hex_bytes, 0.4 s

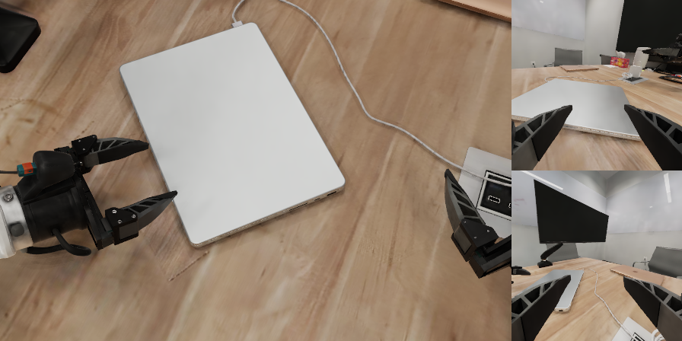R 244 589 325, -42 1 91, 91 -1 42, 81. L -129 691 377, 87 20 45, 47 -11 -87, 81. Camera 759, 0 88 48, 100 0 0

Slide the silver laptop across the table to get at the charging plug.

72873892B7BD66C8F501C8766BE85A8A373572F000
